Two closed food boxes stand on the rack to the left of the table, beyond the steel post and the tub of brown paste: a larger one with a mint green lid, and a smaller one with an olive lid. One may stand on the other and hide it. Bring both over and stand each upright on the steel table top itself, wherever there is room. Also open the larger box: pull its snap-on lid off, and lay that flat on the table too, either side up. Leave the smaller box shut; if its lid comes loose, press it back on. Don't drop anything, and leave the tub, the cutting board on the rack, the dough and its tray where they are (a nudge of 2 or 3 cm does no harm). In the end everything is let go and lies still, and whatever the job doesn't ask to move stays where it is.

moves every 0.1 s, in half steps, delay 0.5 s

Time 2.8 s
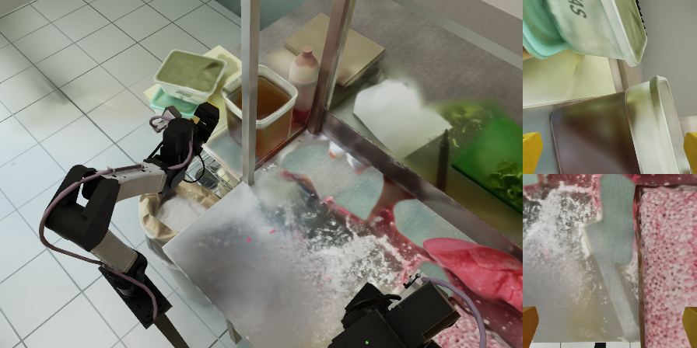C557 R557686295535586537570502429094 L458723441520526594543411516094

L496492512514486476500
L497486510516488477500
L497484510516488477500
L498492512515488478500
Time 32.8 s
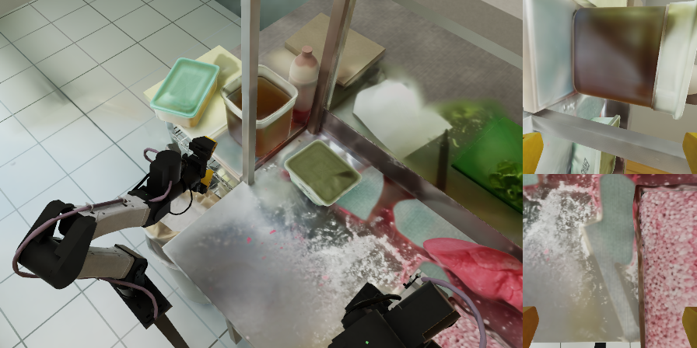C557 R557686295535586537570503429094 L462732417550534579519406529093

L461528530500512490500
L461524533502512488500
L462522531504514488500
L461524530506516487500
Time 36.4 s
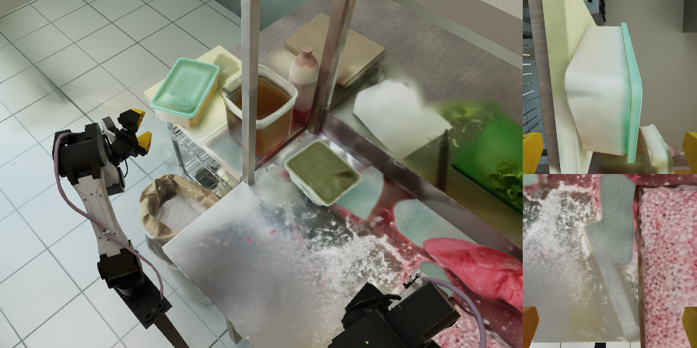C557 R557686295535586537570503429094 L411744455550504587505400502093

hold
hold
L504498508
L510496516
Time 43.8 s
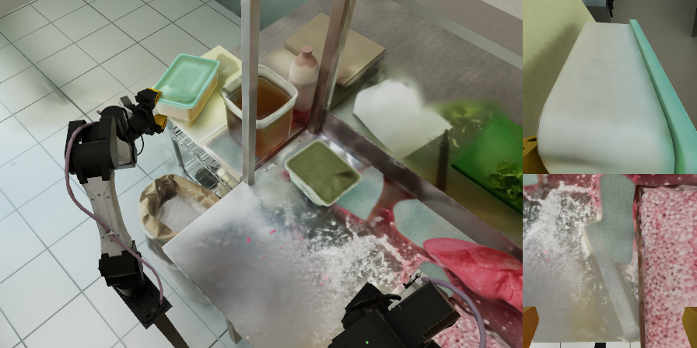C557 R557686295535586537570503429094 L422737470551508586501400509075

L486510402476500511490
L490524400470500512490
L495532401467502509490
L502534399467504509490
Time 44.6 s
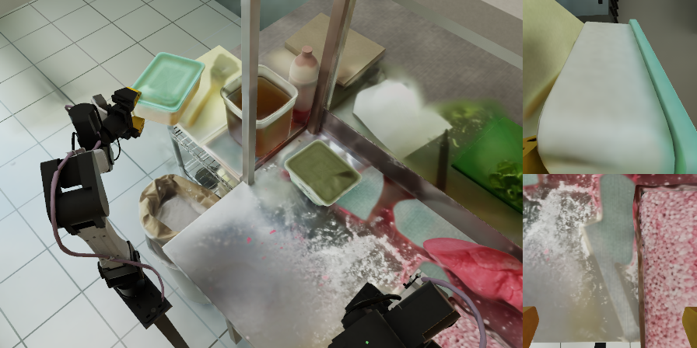C557 R557686295535586537570503429094 L414716447546518587513402513075

L529552400464510500490
L535550402466514498490
L540548402467516497490
L544542404469518493490
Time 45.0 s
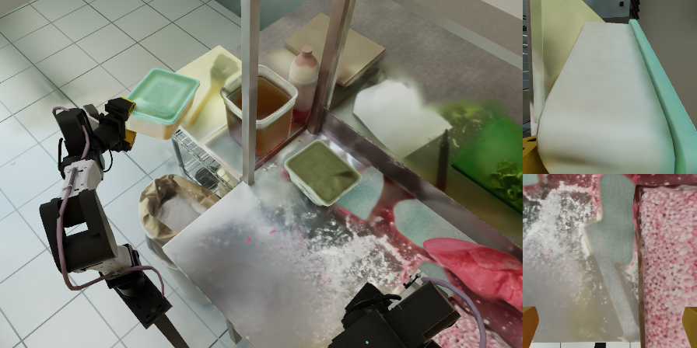C557 R557686295535586537570503429094 L413712430541532586521406525075

L551536408471520492490
L557530410472524490490
L560524412473526489490
L566518415476530486490
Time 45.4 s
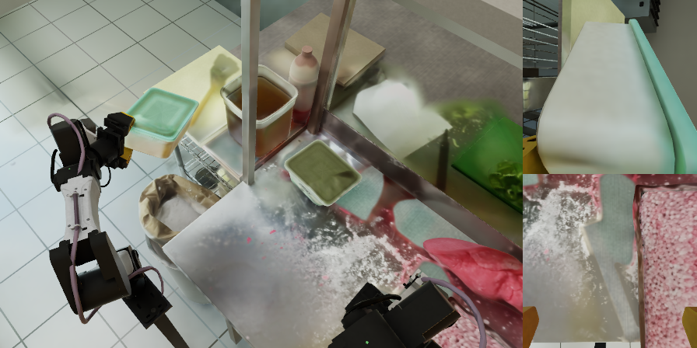C557 R557686295535586537570503429094 L415712415537543582528410535075

L572510417477534484490
L578504419480538484490
L585504422479544481490
L593506423479548478490
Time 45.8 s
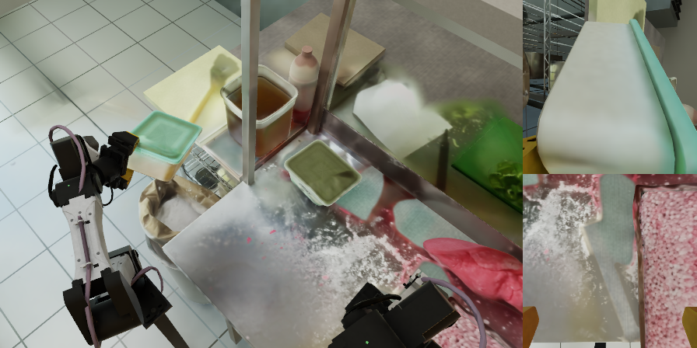C557 R557686295535586537570503429094 L420714400535553577534416542075

L604510425477556474490
L608512425476560473490
L610512430475562470490
L611510435475562470490
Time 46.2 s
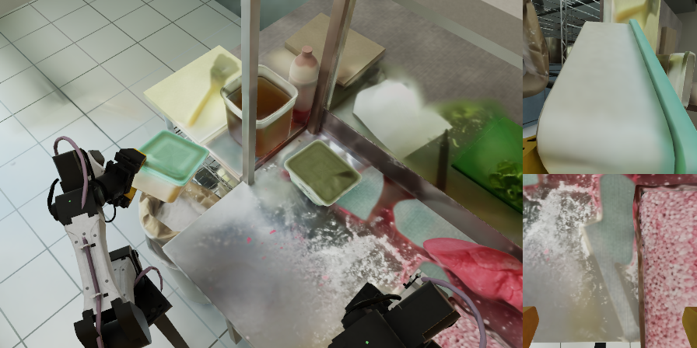C557 R557686295535586537570503429094 L425713388537558572543420542075

L610512442474562472490
L611516451471560472490
L610520465471554472490
L609524480474546474490
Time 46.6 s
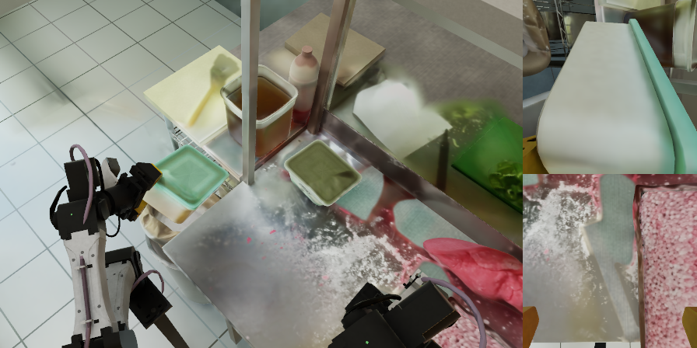C557 R557686295535586537570503429094 L438714378551560561553422532075

L610522494478538477490
L614516502482532478490
L619508508488530477490
L625502513492524475490
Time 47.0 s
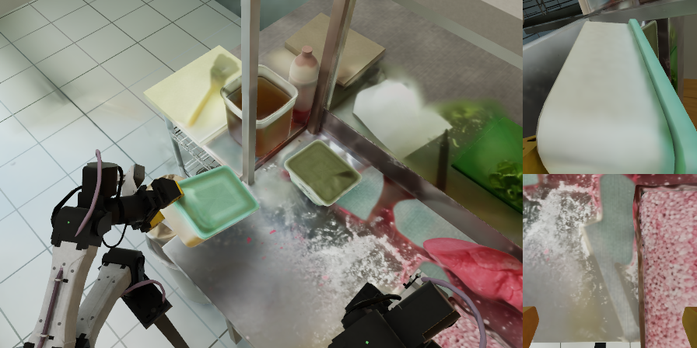C557 R557686295535586537570503429094 L453713367571558540557419515075

L627500515493520474490
L628496513497516472490
L631490513499512469490
L632486514501510467490
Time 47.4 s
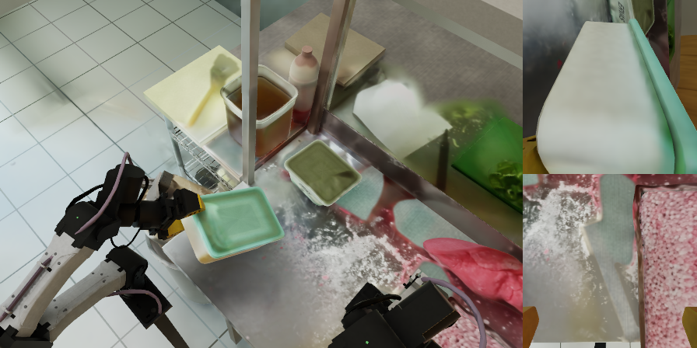C557 R557686295535586537570503429094 L465716361580555522555417507075

L632482514502506463490
L634478515501502460490
L636474516504498457490
L634470518503496454490
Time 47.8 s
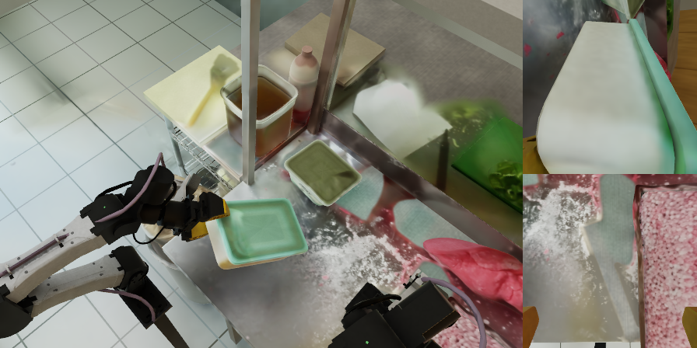C557 R557686295535586537570503429094 L480719360584553512553415504075

L635466521506490451490
L632462524506486448490
L631458525507484444490
L629454531506480441490
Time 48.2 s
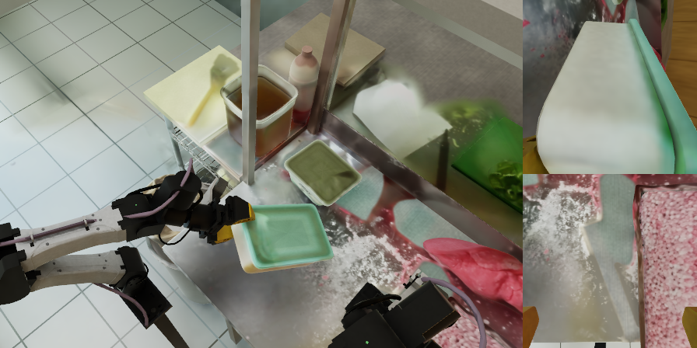C557 R557686295535586537570503429094 L494722359587549508549413504075

L629446534506476438490
L628434536509474435490
L630424540510474433490
L604402537510480433490
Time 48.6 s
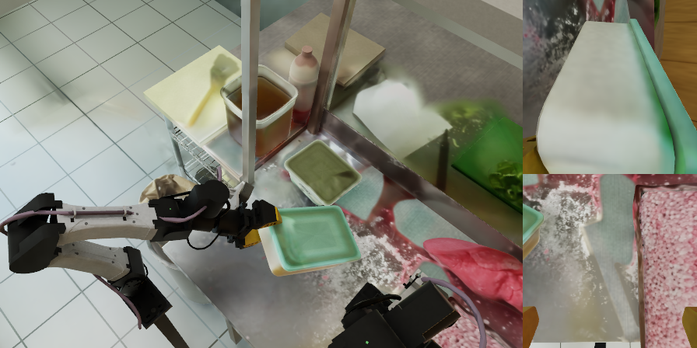C557 R557686295535586537570503429094 L508726359589544509544410506075

L604396540509480431490
L595396538509480431490
L593418534509482438490
L576442527509484448490
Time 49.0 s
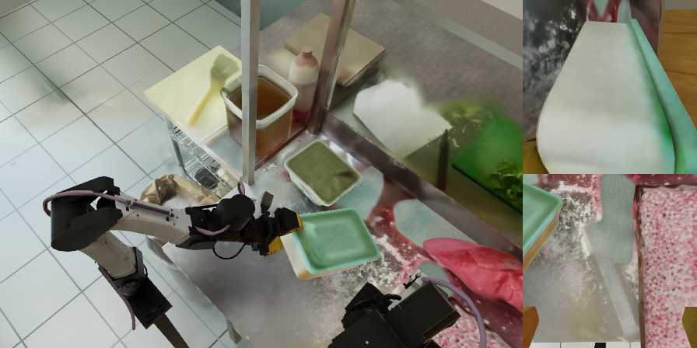C557 R557686295535586537570503429094 L521736360589543515542410509075

L552462521505488458490
L539480518505488465490
L533486516504490470490
L533484516505490468490
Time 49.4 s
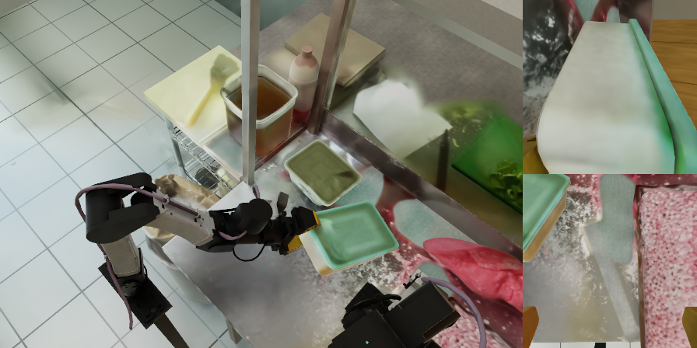C557 R557686295535586537570503429094 L533737364592535521533406510075

L532482515505490471490
L527488514506490474490
L524494514505490478490
L522500515505490478490
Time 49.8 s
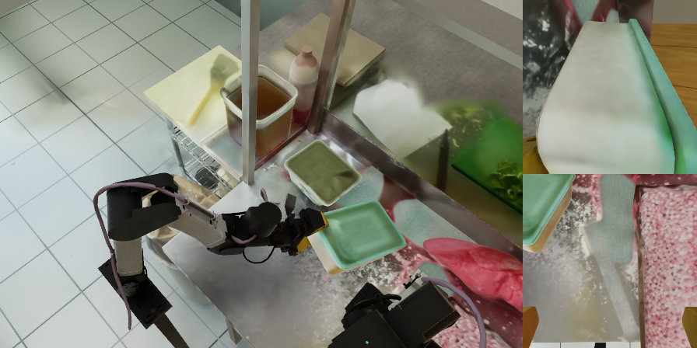C557 R557686295535586537570503429094 L536741364591535522534406511075

L520504513503490480490
L518508512504490483490
L517512514504490485490
L516516513503490487490
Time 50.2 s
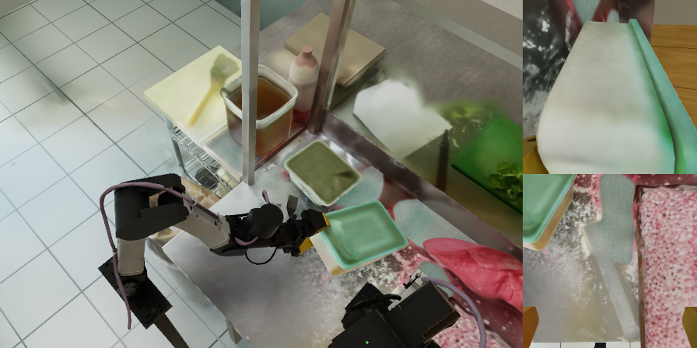C557 R557686295535586537570503429094 L537742365592534522532406511075

L514516514503492487490
L513516513504492488490
L511516512504492488490
L511516512504492488490
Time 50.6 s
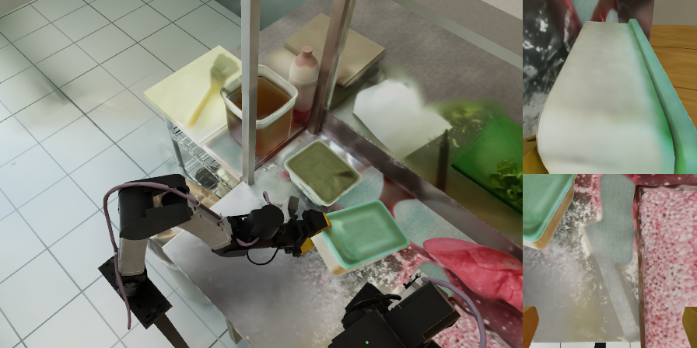C557 R557686295535586537570503429094 L538743365592532522531405511075

L511516512504490488490
L511514512504490488490
L508512512503492490490
L504510511505492491490
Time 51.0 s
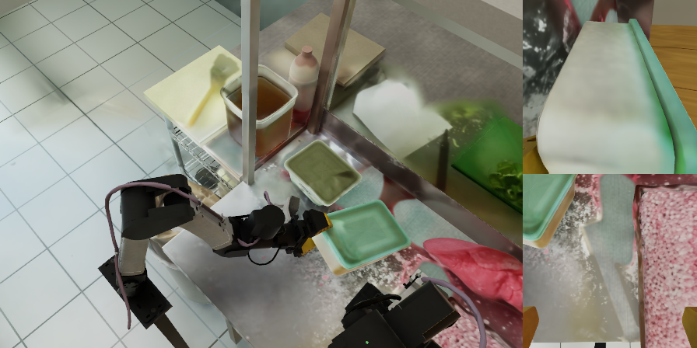C557 R557686295535586537570503429094 L539743365592532522530405511075

L500506510503494493490
L498502509502494494490
L497500507504496495490
L497498507504496495490
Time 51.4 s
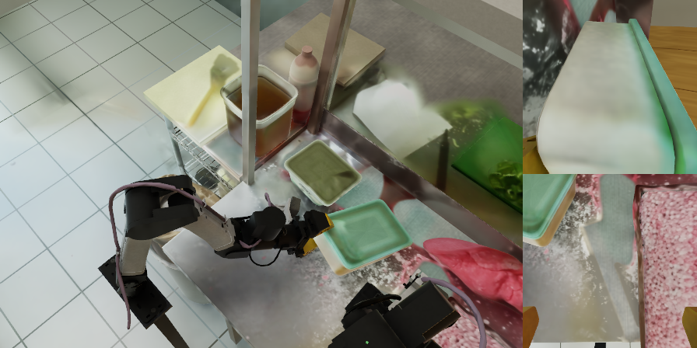C557 R557686295535586537570503429094 L540744365592530523528405511075

L495498506
L496496505
L495496503
L495496503
